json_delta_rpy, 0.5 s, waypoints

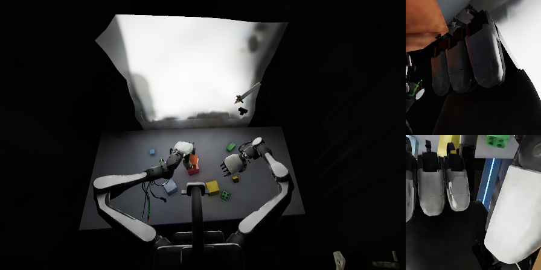R 381 -215 51, -41 -13 -90, 30 -95 0, 49, tips 39 112 70, 42 37 76, 26 76 4, 40 74 -8, 53 73 -26. L 432 22 128, -16 -73 -67, 98 -22 1, 50, tips 35 -110 72, 35 -34 76, 20 -73 12, 33 -72 -2, 47 -71 -15. Camera -119 -6 1283, 53 -3 -85, -6 -100 0

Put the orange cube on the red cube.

{"right": {"position": {"x": 0.0, "y": 0.2, "z": -0.1}, "rotation": {"roll": -0.1, "pitch": -0.1, "yaw": 0.3}, "grip": 0.49, "thumb": {"thumb_x": -0.1, "thumb_y": 0.6, "thumb_z": 0.1}, "index": {"index_x": 0.0, "index_y": 0.5, "index_z": -0.1}}, "left": {"position": {"x": -1.5, "y": 2.1, "z": -16.5}, "rotation": {"roll": 0.1, "pitch": 0.0, "yaw": -0.3}, "grip": 0.03, "index": {"index_x": -0.1, "index_y": 0.5, "index_z": 0.1}}}
